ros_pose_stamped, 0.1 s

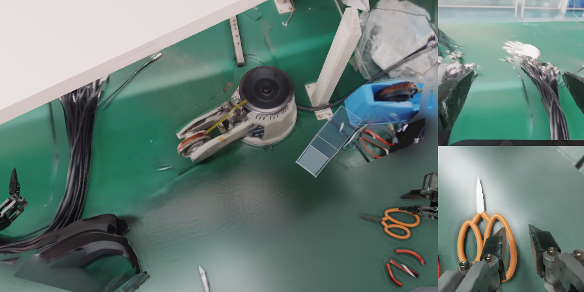R 209 -439 35, 31 42 -85, 80 -59 0, 26. L 540 335 236, 93 -26 -28, -27 -96 2, 88. Camera 116 46 1174, 31 -13 -94, -38 -92 0
right_pose: {position: {x: 0.2093, y: -0.4394, z: 0.0351}, orientation: {x: -0.859, y: -0.433, z: -0.244, w: 0.123}}
right_gripper: {position: 0.0255}
left_pose: {position: {x: 0.5399, y: 0.3348, z: 0.2360}, orientation: {x: 0.792, y: -0.101, z: 0.595, w: 0.089}}
left_gripper: {position: 0.0882}

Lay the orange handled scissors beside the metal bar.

right_pose: {position: {x: 0.2065, y: -0.4119, z: 0.0406}, orientation: {x: -0.854, y: -0.440, z: -0.248, w: 0.126}}
right_gripper: {position: 0.0277}
